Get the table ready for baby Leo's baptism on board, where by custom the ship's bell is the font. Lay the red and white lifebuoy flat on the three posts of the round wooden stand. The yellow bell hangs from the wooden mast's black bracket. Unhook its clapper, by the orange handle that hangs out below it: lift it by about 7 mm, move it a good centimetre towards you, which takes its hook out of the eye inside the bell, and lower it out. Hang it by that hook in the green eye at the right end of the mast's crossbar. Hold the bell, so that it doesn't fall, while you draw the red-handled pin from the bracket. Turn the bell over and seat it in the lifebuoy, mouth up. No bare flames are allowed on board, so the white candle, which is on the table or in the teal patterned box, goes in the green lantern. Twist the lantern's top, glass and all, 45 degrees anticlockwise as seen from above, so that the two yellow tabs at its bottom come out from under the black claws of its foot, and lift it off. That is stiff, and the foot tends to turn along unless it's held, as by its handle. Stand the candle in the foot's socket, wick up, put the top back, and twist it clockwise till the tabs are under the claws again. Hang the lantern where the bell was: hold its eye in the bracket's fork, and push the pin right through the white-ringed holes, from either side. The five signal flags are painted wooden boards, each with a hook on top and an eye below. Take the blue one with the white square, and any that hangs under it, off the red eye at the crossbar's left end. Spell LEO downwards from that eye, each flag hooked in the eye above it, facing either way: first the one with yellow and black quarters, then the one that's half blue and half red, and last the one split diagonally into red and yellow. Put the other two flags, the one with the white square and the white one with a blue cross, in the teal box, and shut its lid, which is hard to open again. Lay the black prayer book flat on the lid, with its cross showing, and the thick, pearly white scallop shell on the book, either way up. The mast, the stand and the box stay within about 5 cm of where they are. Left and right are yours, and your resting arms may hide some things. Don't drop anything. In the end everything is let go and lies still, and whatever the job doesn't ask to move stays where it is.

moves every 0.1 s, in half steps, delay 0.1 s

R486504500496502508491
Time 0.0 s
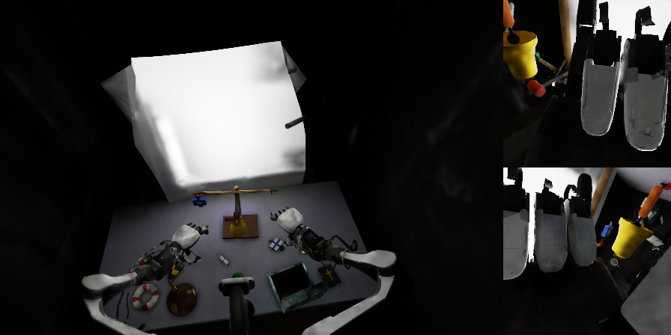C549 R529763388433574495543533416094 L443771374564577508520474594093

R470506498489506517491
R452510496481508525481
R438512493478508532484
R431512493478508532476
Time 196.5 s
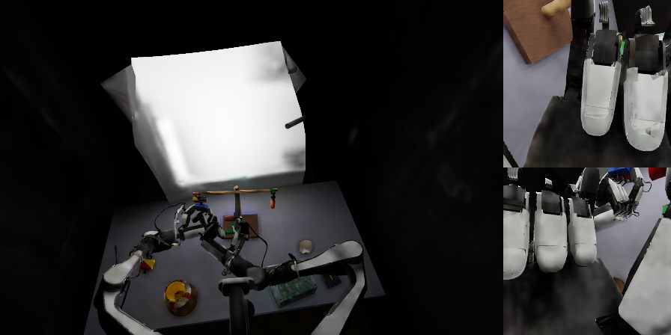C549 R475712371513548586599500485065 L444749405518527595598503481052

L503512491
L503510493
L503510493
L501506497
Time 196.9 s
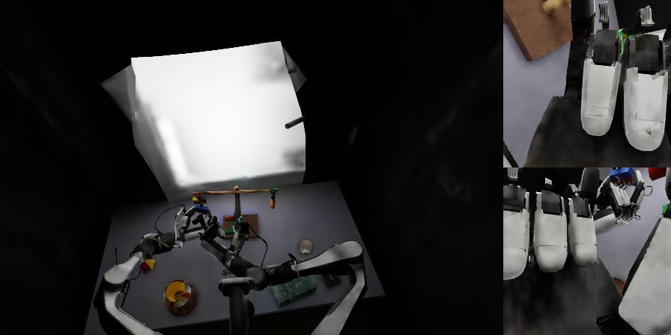C549 R475712371513548586599500485065 L444750404517526595598503481052

L502504499
hold
hold
L499502496
L497500492
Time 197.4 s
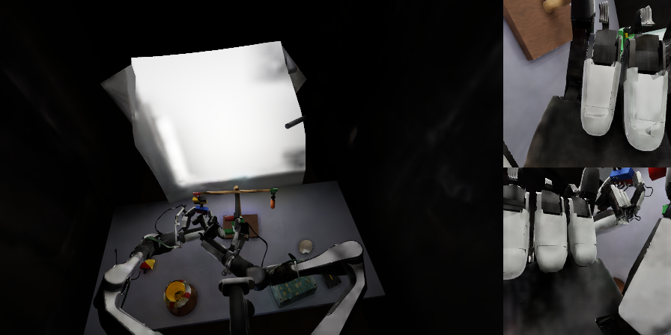C549 R475712371513548586599500485065 L444751403517527595598503481052

L499500484
L498498482
L496498486
L495496489
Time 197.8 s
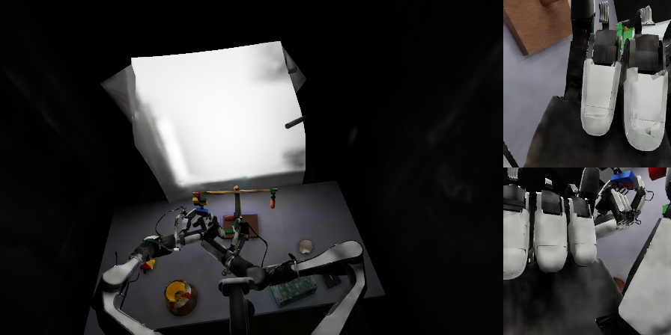C549 R475712371513548586599500485065 L445751401518527595598502480052

L495492489
L496492491
L497490492
L498486497
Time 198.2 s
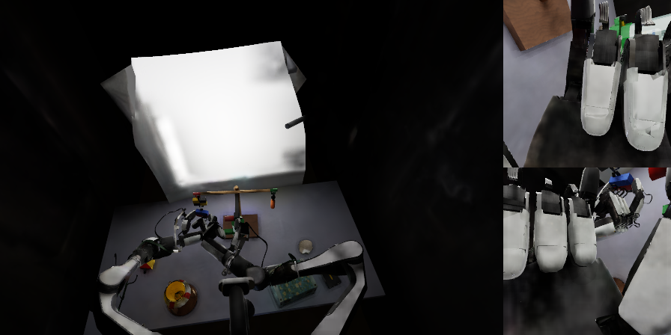C549 R475712371513548586599500485065 L445750399518527595598502481052

L499490498
L497494499
hold
hold
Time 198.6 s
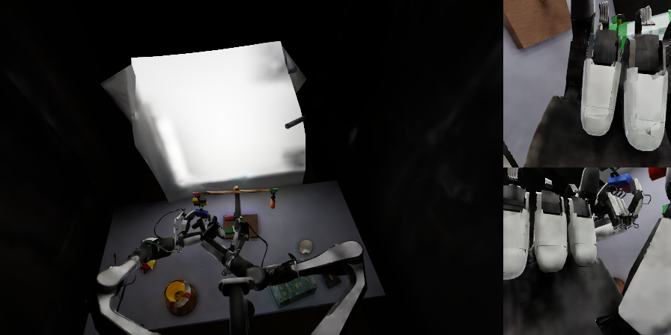C549 R475712371513548586599500485065 L445749398518527595598503481052

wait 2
L501498504
L504496509
L504498514
L503498515
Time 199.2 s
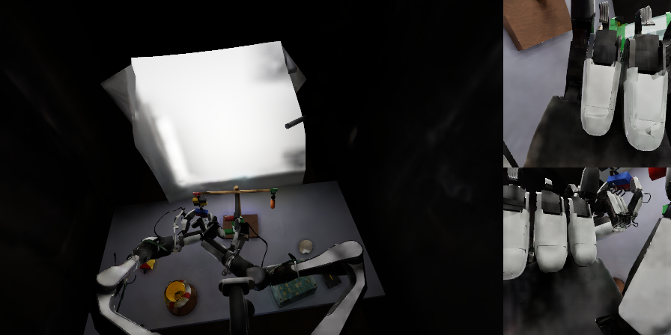C549 R475712371513548586599500485065 L445749398518527595598502481052

L500500514
L502500513
L499502513
L498502511
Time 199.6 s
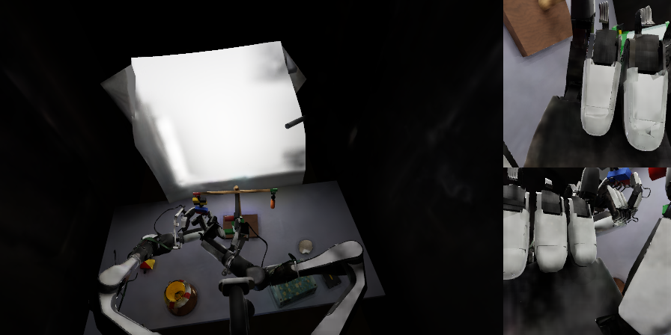C549 R475712371513548586599500485065 L444749402517527595598503482052

L495502511
L496500512
L503500512
L508500512
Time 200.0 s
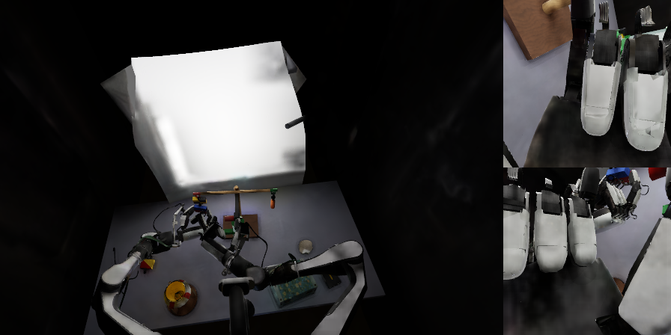C549 R475712371513548586599500485065 L443749404517527595598503482052

L511506505
L507512500
L504514495
L503514493
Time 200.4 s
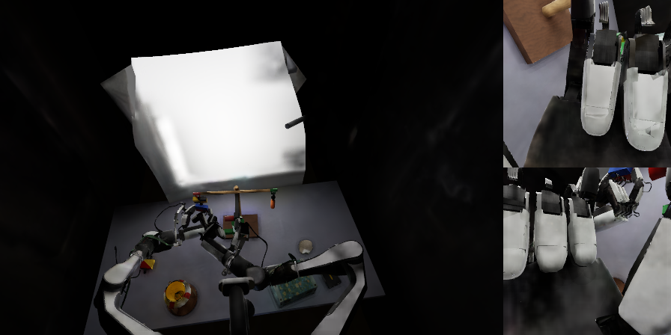C549 R475712371513548586599500485065 L444749405517526595598503481052

L502514492
L503512491
L504510492
L506510494
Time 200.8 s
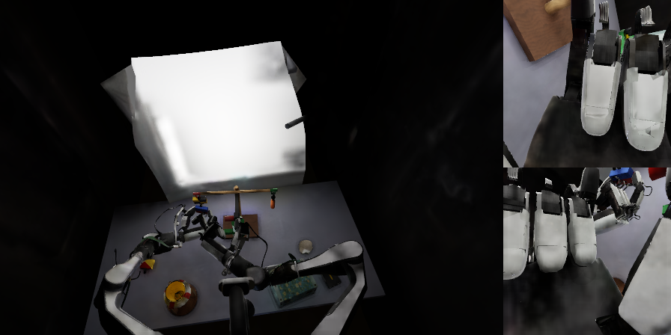C549 R475712371513548586599500485065 L444751404517526595598503481052

L502508496
L503504498
L503502498
hold
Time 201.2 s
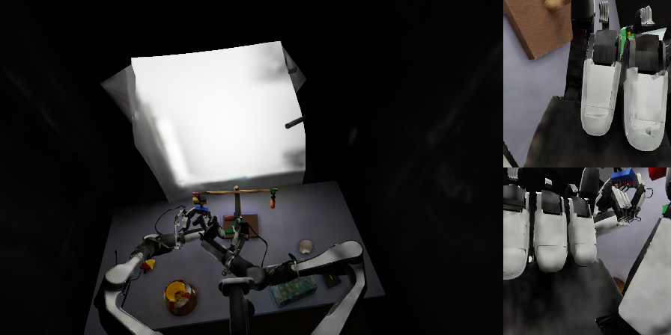C549 R475712371513548586599500485065 L444752403517527595598503481052

hold
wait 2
L498500497
L497500492
L498502487
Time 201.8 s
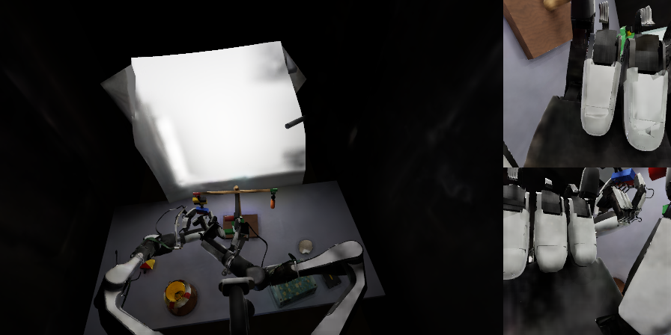C549 R475712371513548586599500485065 L444752403518527595598503481052

L498500482
L498496482
L496492483
L495482489
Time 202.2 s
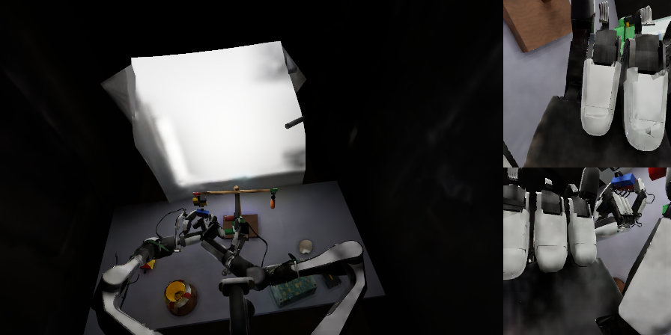C549 R475712371513548586599500485065 L445752399518527595598502480052

L496476493
L498478497
L496482498
L497490499
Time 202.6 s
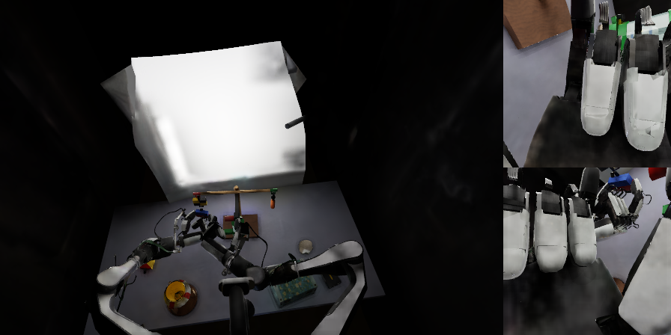C549 R475712371513548586599500485065 L445749398518527595598502481052

L497494499
hold
hold
hold
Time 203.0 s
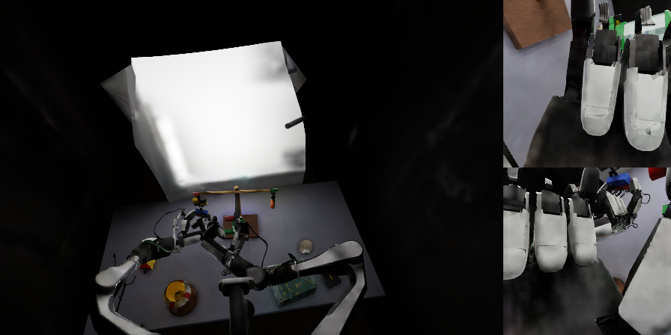C549 R475712371513548586599500485065 L445748398518527595598503481052

hold
L501498504
L502500511
L504500514
L503500515
L503500515
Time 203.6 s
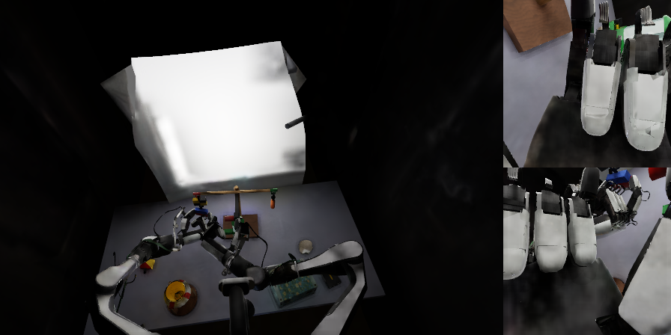C549 R475712371513548586599500485065 L444748399517527595598503481052

L503500515
L499500513
L498500511
L495502511
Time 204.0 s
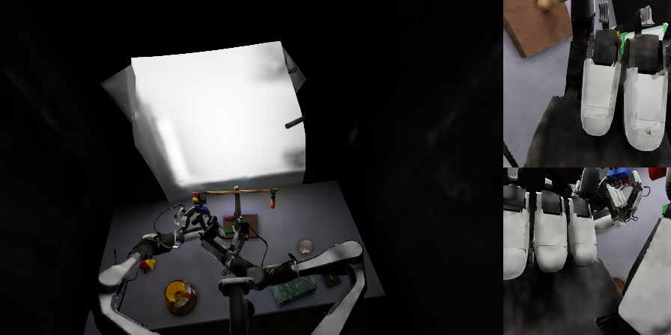C549 R475712371513548586599500485065 L444748402517527595598503481052

L498502511
L502502511
L508502512
L509506506
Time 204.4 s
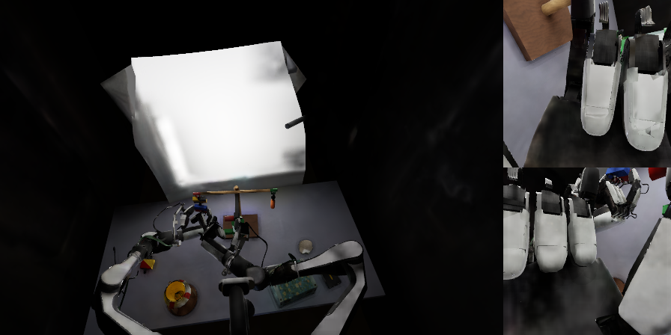C549 R475712371513548586599500485065 L443748404517527595598503482052

L509510499
L506514494
L503514493
L502514492
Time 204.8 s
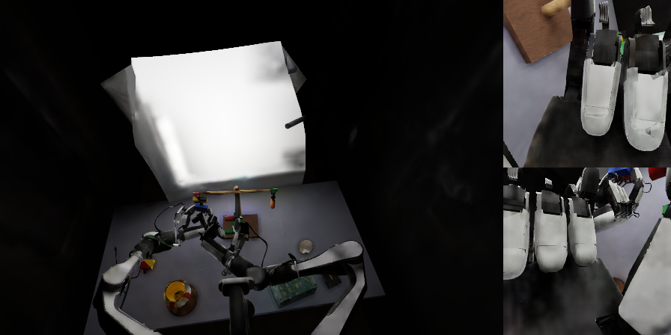C549 R475712371513548586599500485066 L444749404517526595598503481052

L503512491
L504510492
L506510494
L503506498
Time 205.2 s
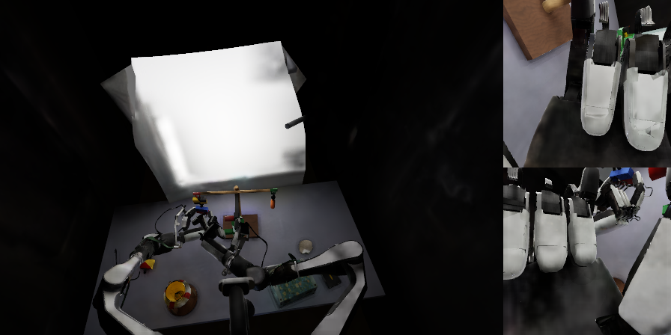C549 R475712371513548586599500485066 L444751403517526595598503481052

L502504499
hold
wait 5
L499500496
L497500492
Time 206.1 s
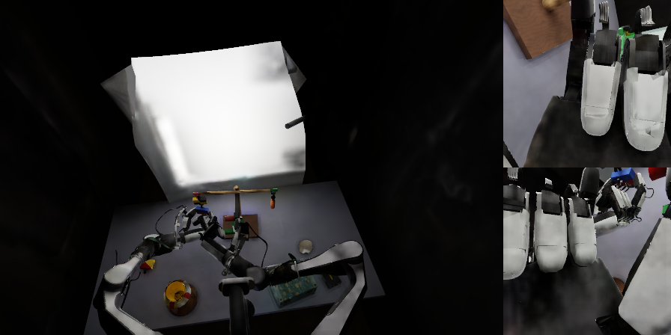C549 R475712371513548586599500485066 L445751403517527595598503481052

L497500485
L497498481
L496498486
L495494489
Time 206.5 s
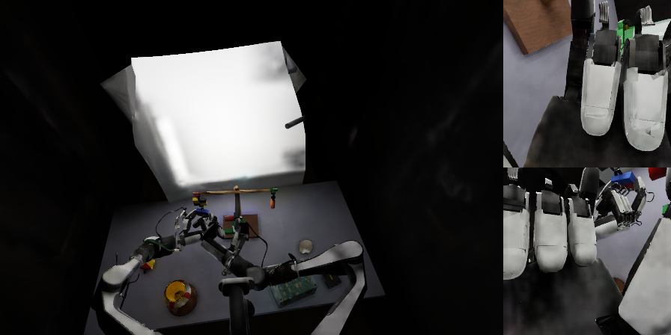C549 R475712371513548586599500485066 L445752400518527595598502481052

L497490488
L498486489
L497484492
L496488498
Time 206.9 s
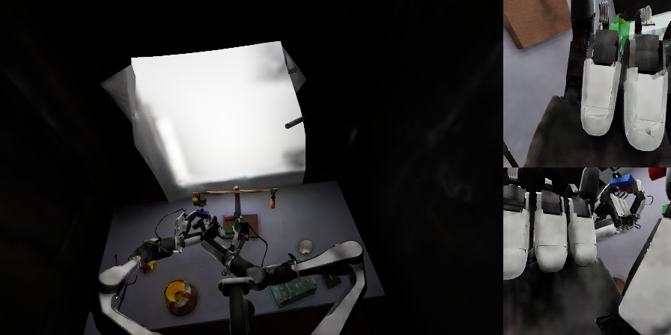C549 R475712371513548586599500485066 L445751398518527595598502481052

L494492499
L497494499
L498496501
hold
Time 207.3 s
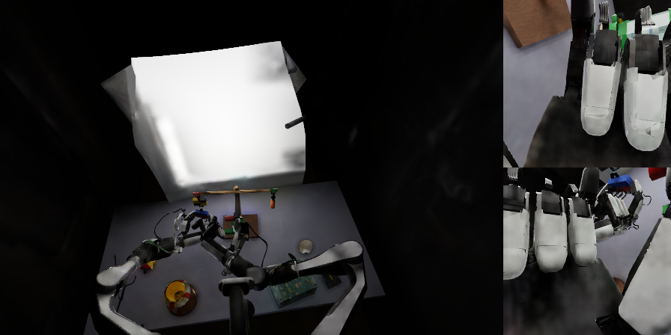C549 R475712371513548586599500485066 L445750397518527595598502481052

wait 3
L499500506
L501500512
L502500513
L504502514
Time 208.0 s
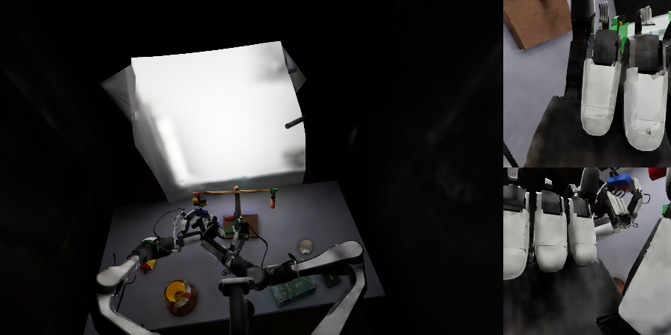C549 R475712371513548586599500485066 L444749398517527595598503481052

L504502514
L504502509
L504500509
L502502511
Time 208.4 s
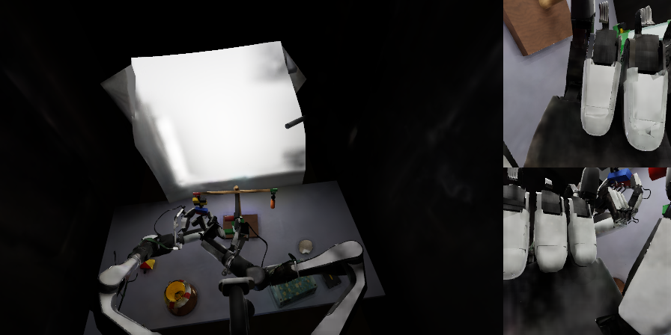C549 R475712371513548586599500485066 L444749401517527595598503482052

L499500510
L498502511
L497502509
L498502511
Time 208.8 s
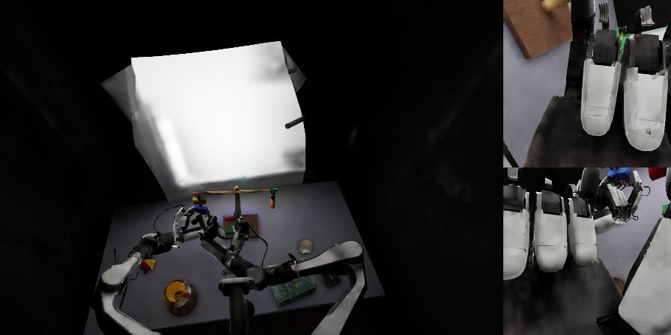C549 R475712371513548586599500485066 L443749403517527595598503482052

L502500511
L508500512
L511506505
L509512499
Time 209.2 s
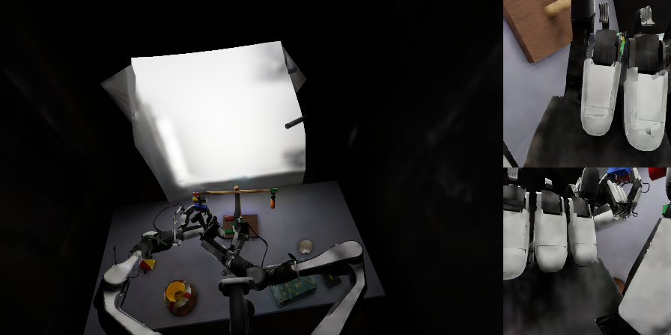C549 R475712371513548586599500485066 L443749405517527595598503482052

L507516496
L503514493
L502514492
L503512491
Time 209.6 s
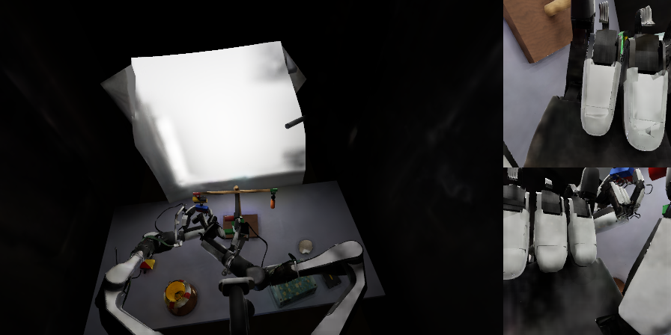C549 R475712371513548586599500485066 L444751405517526595598503481052

L504512492
L506510494
L504508495
L503504498
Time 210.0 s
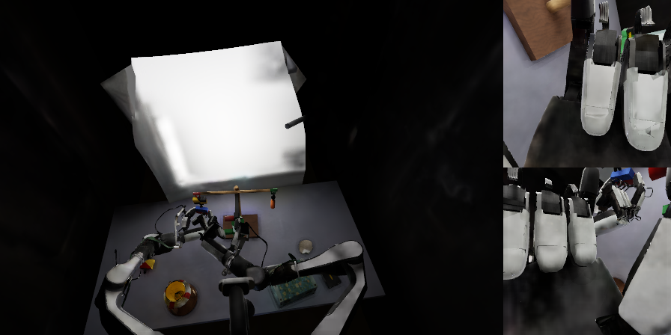C549 R475712371513548586599500485066 L444752404517526595598503481052

L503504498
L503502498
L503502498
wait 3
L499500496
L497500492
L498500487
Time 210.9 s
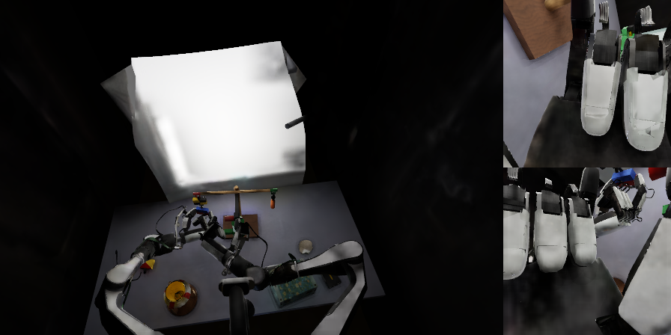C549 R475712371513548586599500485066 L444753403518527595598503481052

L496498483
L496494483
L494490484
L495482489
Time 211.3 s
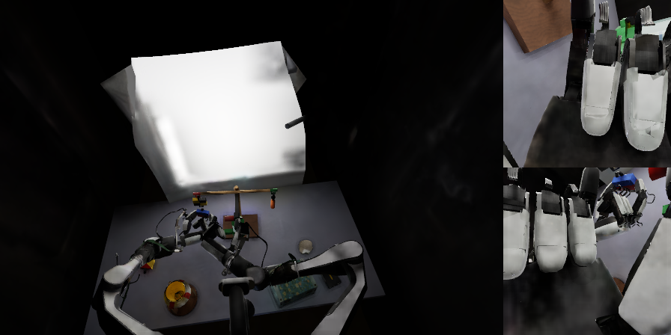C549 R475712371513548586599500485066 L445753400518527595598502480052

L496476493
L495478496
L494480499
L496488501
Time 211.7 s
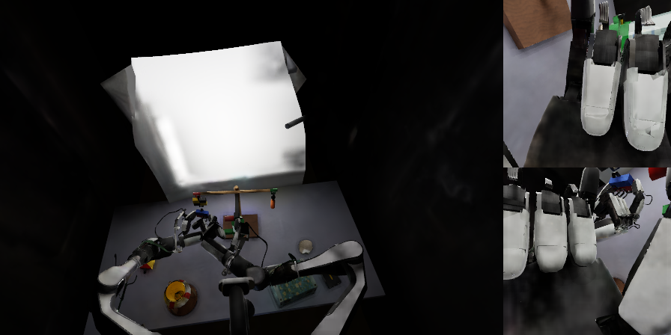C549 R475712371513548586599500485066 L445750398518527595598502481052

L496494501
L496496501
L497496499
hold
hold
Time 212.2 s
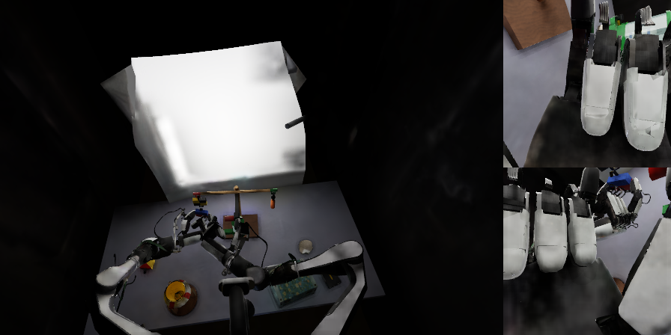C549 R475712371513548586599500485066 L445749398518527595598502481052

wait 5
L501512502
L501524502
L503532505
L504534507
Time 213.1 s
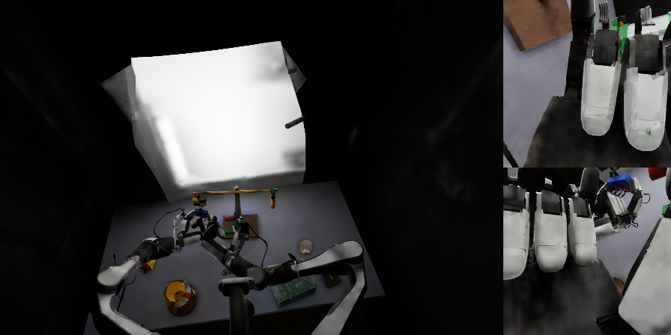C549 R475712371513548586599500485066 L444749398517526595598503481052

L505522518
L504512528
L503504534
L504498536
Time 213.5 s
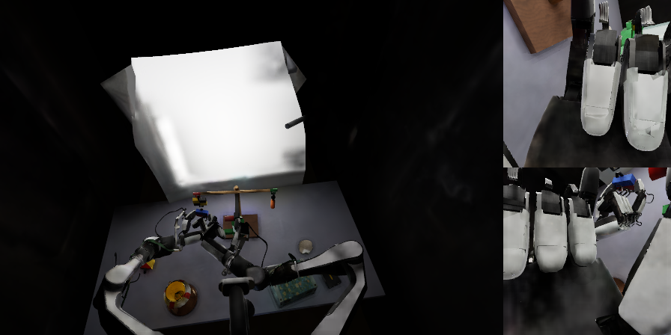C549 R475712371513548586599500485066 L444754402517527595598503481052

L506498523
L504488517
L502480513
L502472511
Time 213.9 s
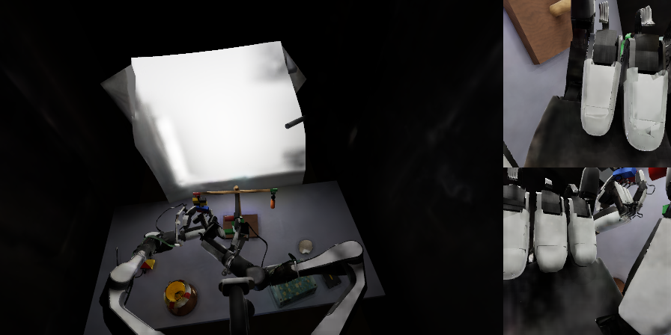C549 R475712371513548586599500485066 L444753406517527595598503481052

L502472503
L498482501
L497492499
hold
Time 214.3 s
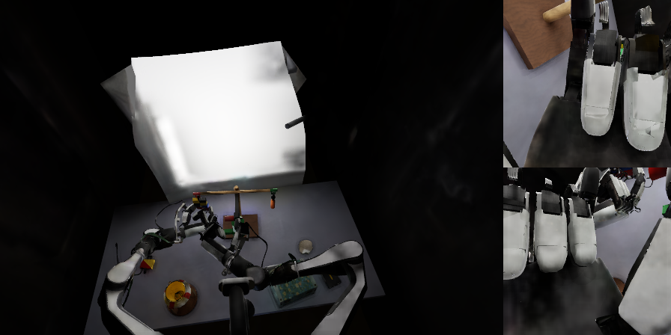C549 R475712371513548586599500485066 L444749407518527595598503481052

hold
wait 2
L499502496
L498504489
L497504485
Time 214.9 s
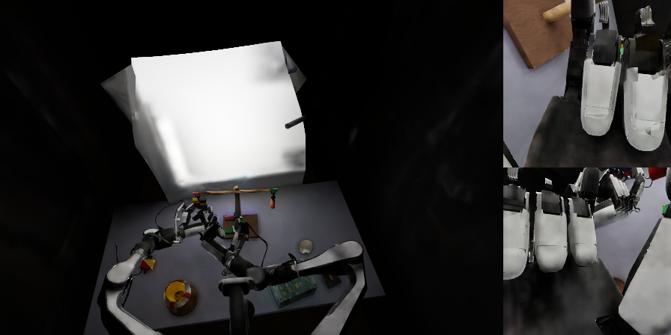C549 R475712371513548586599500485066 L444748407518526595598503481052

L498502482
L498502489
L499500491
L498500489
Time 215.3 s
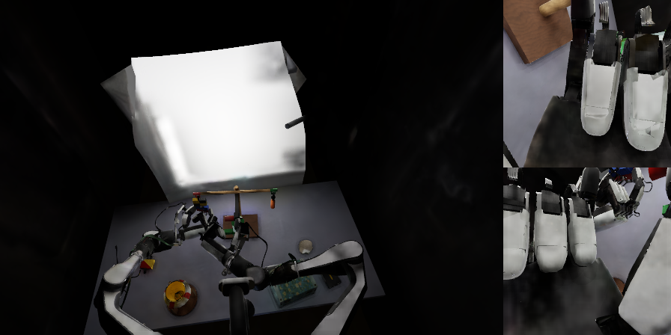C549 R475712371513548586599500485066 L445749405518527595598502480052

L501500487
L504502488
L505502489
L505502489
